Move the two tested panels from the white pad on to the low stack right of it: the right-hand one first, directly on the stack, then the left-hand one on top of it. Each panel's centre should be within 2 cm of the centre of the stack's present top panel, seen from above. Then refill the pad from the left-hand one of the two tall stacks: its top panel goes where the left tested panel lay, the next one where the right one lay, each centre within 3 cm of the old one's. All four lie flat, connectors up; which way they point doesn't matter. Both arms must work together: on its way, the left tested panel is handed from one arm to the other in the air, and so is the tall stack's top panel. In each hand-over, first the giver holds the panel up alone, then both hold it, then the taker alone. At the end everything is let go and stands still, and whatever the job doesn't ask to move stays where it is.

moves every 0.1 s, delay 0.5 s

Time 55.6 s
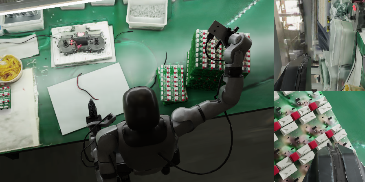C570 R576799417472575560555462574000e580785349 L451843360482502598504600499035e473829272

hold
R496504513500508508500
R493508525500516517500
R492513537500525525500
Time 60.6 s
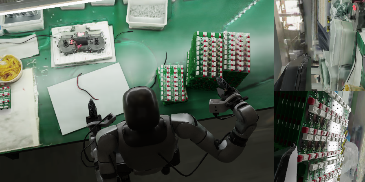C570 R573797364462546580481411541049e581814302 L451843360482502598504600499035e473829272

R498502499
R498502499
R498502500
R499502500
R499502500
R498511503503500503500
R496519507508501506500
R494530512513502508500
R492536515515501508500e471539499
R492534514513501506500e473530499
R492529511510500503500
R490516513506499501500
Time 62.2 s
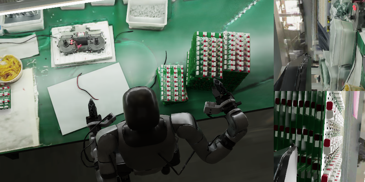C570 R572810370461517590496402517049e570831305 L451843360482502598504600499035e473829272

R487501520
R491502512498499500460
R494502505499499500460
R495501501499498500464
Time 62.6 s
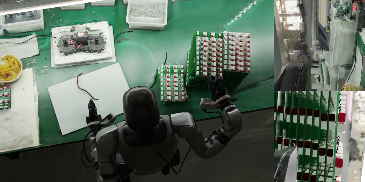C570 R569811377461516591495401515049e568835310 L451843360482502598504600499035e473829272

R495501500499498499484
R496505499497498499490
R496505499497498499490
R496505499497498499490
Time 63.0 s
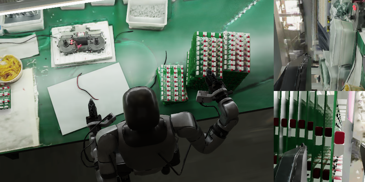C570 R567811382461517591495402517016e568836314 L451843360482502598504600499035e473829272

R495495499497498499490
R495485499497498499490
R488475502498496499490
R481471504498495500492
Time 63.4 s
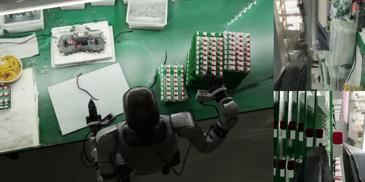C570 R567810382461514591496401513011e569835314 L451843360482502598504600499035e473829272

R465472510499490501493
R454475515500487503493
R441482521501483504493
R434488524500482504493
R431492526500482504493e507481541
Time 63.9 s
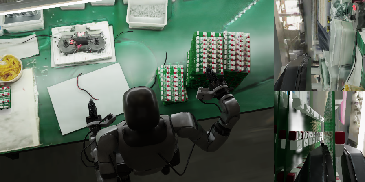C570 R564802383459517590494401516008e574832317 L451843360482502598504600499035e473829272

R431495526499482503493e503477543
R434505520499483503493
R437513515499485503493
R441528504499487502493
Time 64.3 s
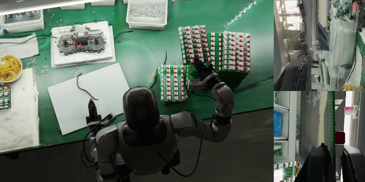C570 R546793391442512581494401511008e579826328 L451843360482502598504600499035e473829272

R442536495500489501493
R445545486501490501493 L497498505496505500500
R444546479503490501493 L495495510492510500500
R445547477503491501493 L491490516488517500506
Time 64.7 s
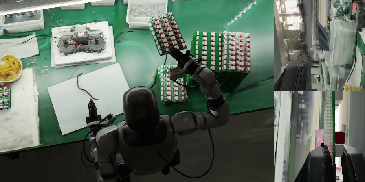C570 R523791399426508567496400508008e578822341 L451843360482502598504600499035e473829272

R445548476503490500493 L489488519485520500506
R446548477504491500493 L486485522482524501508e429484521
R446548476504490500493 L483484523480525500505
R444546474504489501493 L481484521481522500508
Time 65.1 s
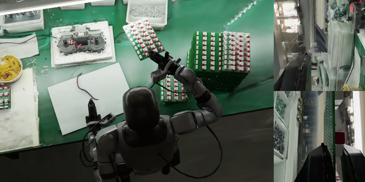C570 R504806397418507557498400509008e572828345 L450843362487507599502600493035e466828273

R445546474504489501493 L481484518483519499506
R448543475504490501493 L483485515488513499500
R452540475504490501493 L484486512492510499500
R462530479503492501493 L488489508497504499500
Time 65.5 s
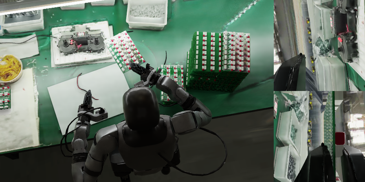C570 R485824391414505550498400508008e562836344 L448840369518529594492596471044e445823280

R471522482503493501493 L491491505
R482508488503495502493 L494492504
R489498490502496502493 L494491504503498500500
R493492492502497502493 L494491505503498501500
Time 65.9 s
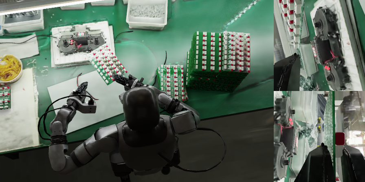C570 R468841385409504542498400505008e552841344 L444837374537548580483588455050e430813291

R493489492502497503493 L494491505503498501500
R493489492502497503493 L494491504503499501500
R493489492502497503493 L494491504503499501500
R493489492502497503493 L494491505503499501500
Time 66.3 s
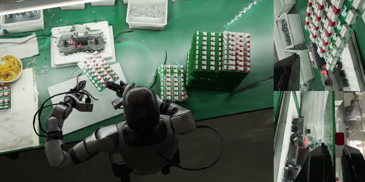C570 R462849383408505539496400504008e546842344 L444837374539549578483587453050e429810293

R493489492502497503493 L494491505503498501500
R493489492502497503493 L494491505503498501500
R493489492501497503493 L494490505503498501500
R495491494501497503493 L494491504503499501500
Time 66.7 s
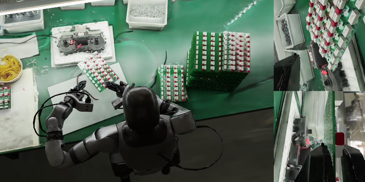C570 R462849383408505539496400504008e546842345 L444837374539549578483587454050e429810293

R497494497 L494491504503499501500
R498496497 L494491504503498501500
R499497498 L493490505503498501500
R499497498 L493490505503498501500
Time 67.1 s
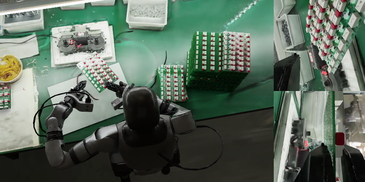C570 R461848382407504537497400503008e545842345 L444837374539549578483587454050e429810293

R499498498 L493491505503498501500
R499498498 L493490505503498501500
R499498499 L493490505503498501500
R499498498 L494490505503499501500
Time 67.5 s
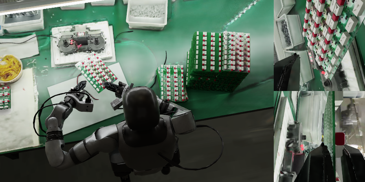C570 R461847382407503536498400502008e545842345 L444837374540549577483587453050e429810293

R499498498 L494490505503499500500
R499498499 L493490505503498500500
R499498499 L494490505503498500500
R499498499 L494490505504498501500
R499498499 L494491504503499501500
R499498498 L494491504503499501500
R499498499 L494491505503499501500
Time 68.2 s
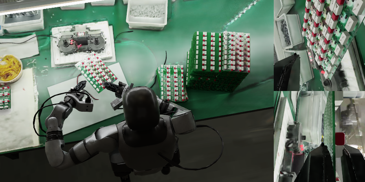C570 R461847382407503536498400502008e545842345 L444837374539550577483587453050e429810293

R499498499 L494491505503498501500
R499498499 L494491505503498501500
R499498499 L493499506511498498500
L493507507518498495500
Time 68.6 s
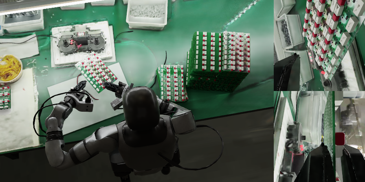C570 R461847381407503536498400502008e545842345 L444837374540549577483587453050e429810293

R499499499 L492520507526499491506
L493529506529500490506
L494531503524500491505
L495527500518500494500
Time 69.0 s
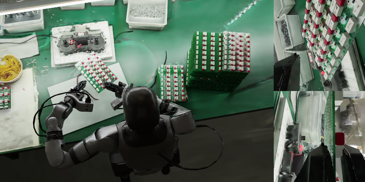C570 R461847381407503536498400502008e545842345 L444838375540543581486590459050e430815294

L498514507510500497500
L500503515505499499500
L503496522502499500492
L504494526501498501492
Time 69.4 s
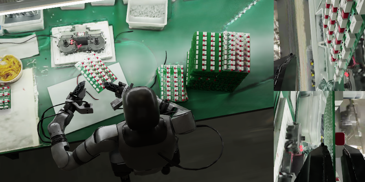C570 R460847381407503536498400502008e545842345 L443846377543511590499599488056e434825296

L503492526501498501492
L503492524
L499492516502498500460
L496492509502498499460
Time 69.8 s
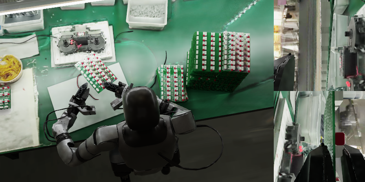C570 R460846381407502536498400502008e545842345 L446850381545503589503600495054e436832301

L494493504502498499469
L494494504502498500488
L494495504501498501494
L494496503501498501494
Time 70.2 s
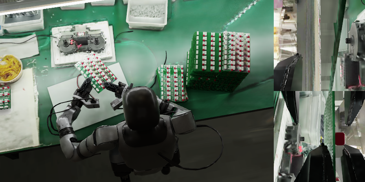C570 R460846381407502536498400502008e545842345 L449850388545504589502600494032e437834305

L494496503501498501494
L493496503
L494496503
L494496503
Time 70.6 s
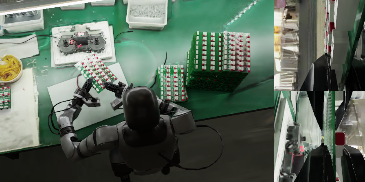C570 R460846381407502536499400503008e545842345 L450849388545502589503600496008e437835306

L494496503
L493496503
L493497503
L494497503
L494497503
L494497503
L494497503
L494497503
L494497503
L494497503
R500500500500500500527 L494497503
R500500499500500500527 L494497503
R501501501500501499519 L495497502
R502504503 L500495501
R502505503 L500495500
R502506503 L501494500
R502505503 L501494500
R512505499 L501494500
R522505496 L501495500
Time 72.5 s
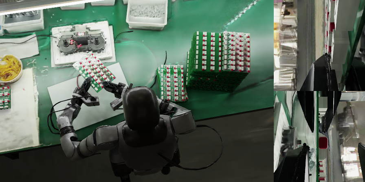C570 R460845380406501534500400502033e545842345 L447850389542504591502600495008e437835306

R535501495499502499500 L501495500
R541496496498503499500 L501495500
R544484504495505500500 L492499494501501500494
R544474513492507501500 L483503487
R542462525490510502500 L472510476497501501494
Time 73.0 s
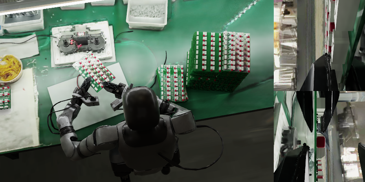C570 R464845379406501535500400502033e550841343 L447850389542504591502600495008e437834306

R542457532488512501500 L466513469493501502494
R543454536486513502494 L462514460489501504494
R544456538486513501494 L461512455487500505494
R545456538485513501494 L466513454485500505494
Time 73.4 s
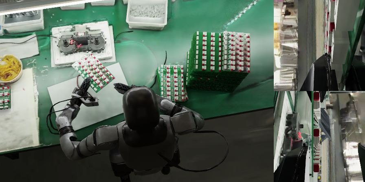C570 R477840379408502539500400505033e560839339 L445850387542504590501600495008e436833306

R545455539486514501500 L471512458485500505494
R546456539485514502500 L479513468488500504494
R546457539485514501500 L484515476491500503494
R547457539485514501495 L492516485494500501494
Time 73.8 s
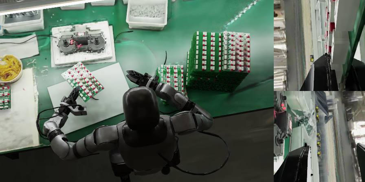C570 R493822391414506551505402520028e568834342 L429856372542521588493598480008e431824303

R549458540484515501495 L495514491497499500494
R551461540483516502495 L498509495
R553463539482517503500 L499505497
R558476532479520504495 L499502498
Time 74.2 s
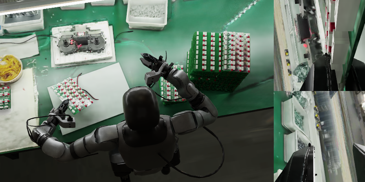C570 R505806401420510559511405530026e571827347 L422860363541533585488594469008e428819302

R564488526476523505500 L499501498
R570505515473526505493 L499501498
R574513508471529506494 L499501498
R577520502470531507494
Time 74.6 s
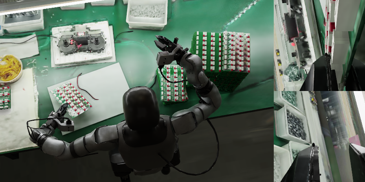C570 R520790412429518568517411542019e573816355 L421863361541535584487593467008e428820303

R578522499469531508500
R575521498471530507500
R571519497472529507500
R557517497478524506494
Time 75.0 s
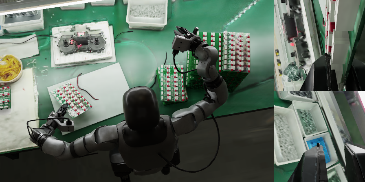C570 R541789416448537577533426558011e577806355 L421863361541536584487593467008e428820303

R546515497482519505494
R528507498490512503500e502483492
R518502498495508502500e502487493
R509500498498504502500
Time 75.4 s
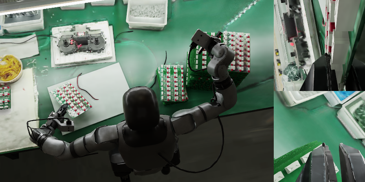C570 R564796415471560574558449564006e581799350 L421863361541535584488593467008e428820303

R508500499499504502500
R508498499499504501500
R509498499499504501500
R509497498499504501500
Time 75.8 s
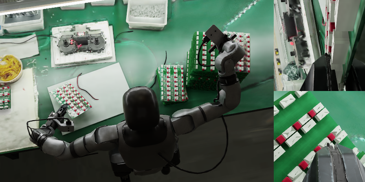C570 R574800414479570569568461561000e582794348 L421863361541535584488593467008e428820303

R509496498500504501500
R509496498500504501500
R509496498500504501500
R509496498500504501500
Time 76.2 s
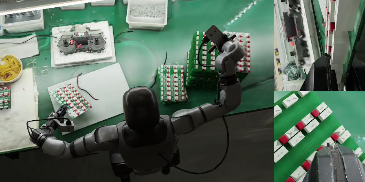C570 R573801414478570568568461562000e582793347 L421863361541535584488593467008e428820303

R509496498500504501500
R508496498500504501500
R505502513497507507500 L500503500
R503508528494511512500 L501507500
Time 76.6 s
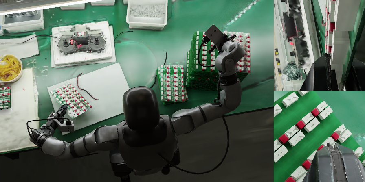C570 R574801414478570568569461562000e582793347 L421863361541535584488593466008e428820303

R503518542489516516500 L501509500
R508532547484520516500 L501510500
R514534534484519511500 L500510499496500502514
R521535518485516505500 L499511497493500504509
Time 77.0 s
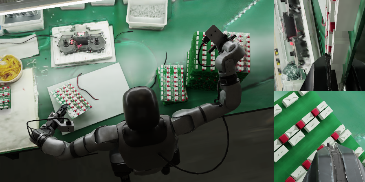C570 R573800415477569569569462561000e580793351 L421864360541536584488593466008e428820304

R522528505488511500500 L499511496491501504520
R516521500491507499500 L498507498492500504513
R514513497494505499500 L493503486495500503508
R511506496497504500500 L488498475
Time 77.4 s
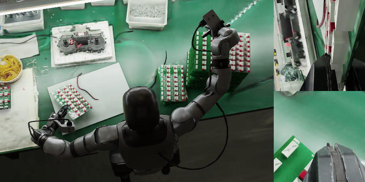C570 R568807432472572564583486553000e570791363 L421867360540539583487592464014e429821304

R509501497498503500500 L484497468
R508500497499503501500 L484501464
R509501491498503501500 L489495473
R507501486499503501500 L494489483
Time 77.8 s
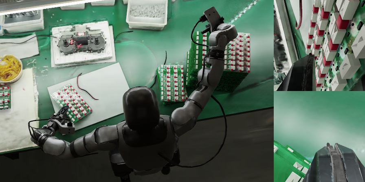C570 R571813434476577559586489550000e564789367 L420870356539546580483588457030e428820304

R505499480499503502500 L497484491
R503499476499503502500 L499482497
R502500473498503503500 L499488500
R500500472498503503500 L500494502
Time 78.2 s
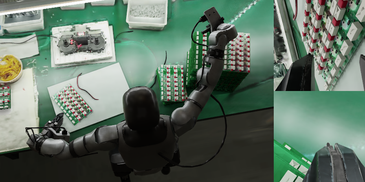C570 R572814433477578558586488550000e565790367 L415868347539546580483589457030e428817303

R500502471498503504500e521501478
R501503471498503504500e519500478
R500504474497502504500
R500504478496503505500
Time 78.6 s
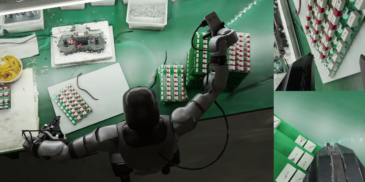C570 R572813427479577560585485550000e572793361 L414863344539547579482588456030e427814301

R501495486500500504500
R502486492506497502500
R503478492513491497514
R504469491520487492506
